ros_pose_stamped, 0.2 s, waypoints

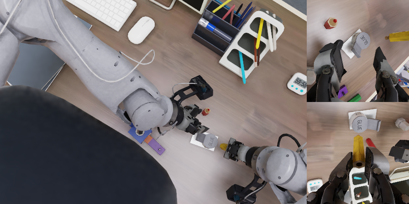R 319 -226 157, 2 31 -95, -21 93 30, 19. L 341 -114 126, 29 -62 -73, -39 -77 50, 45. Camera 194 -44 967, 15 9 -98, 54 -84 0
right_pose: {position: {x: 0.3185, y: -0.2264, z: 0.1566}, orientation: {x: -0.105, y: 0.982, z: 0.155, w: 0.025}}
right_gripper: {position: 0.0187}
left_pose: {position: {x: 0.3411, y: -0.1141, z: 0.1263}, orientation: {x: 0.918, y: -0.144, z: 0.208, w: 0.305}}
left_gripper: {position: 0.0454}

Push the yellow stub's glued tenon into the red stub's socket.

right_pose: {position: {x: 0.3183, y: -0.2267, z: 0.1566}, orientation: {x: -0.105, y: 0.982, z: 0.154, w: 0.025}}
right_gripper: {position: 0.0000}
left_pose: {position: {x: 0.3512, y: -0.1005, z: 0.1235}, orientation: {x: 0.893, y: -0.211, z: 0.240, w: 0.317}}
left_gripper: {position: 0.0459}
